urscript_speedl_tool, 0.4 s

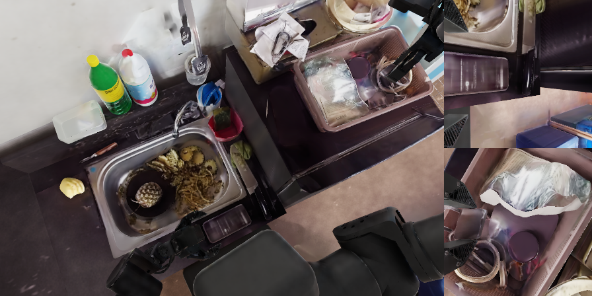R 449 680 420, -4 100 2, 61 1 79, 44. L -26 1042 38, 63 71 32, 45 0 -89, 102. Camera 1134, 0 96 30, 100 0 0

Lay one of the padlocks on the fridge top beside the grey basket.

speedl(in_tool([0.120, -0.138, -0.012, -0.07, 0.03, -0.73]), a=5) # right
rq_move(192) # right
speedl(in_tool([0.000, 0.000, 0.000, 0.00, 0.00, 0.00]), a=5) # left
rq_move(0) # left
